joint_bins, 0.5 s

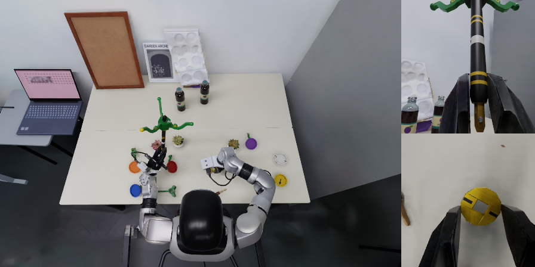R joints -72 -42 63 -4 4 46 74, 283 -49 60, -8 26 -96, 97 25 -1, 37. L joints -12 25 3 5 -56 -28 -50, 312 176 227, 59 -45 68, -65 -76 6, 15. Camera -9 14 1030, 44 1 -90, 3 -100 1

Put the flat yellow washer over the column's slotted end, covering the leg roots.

128 133 121 154 133 114 126 0 136 124 128 126 138 114 122 0
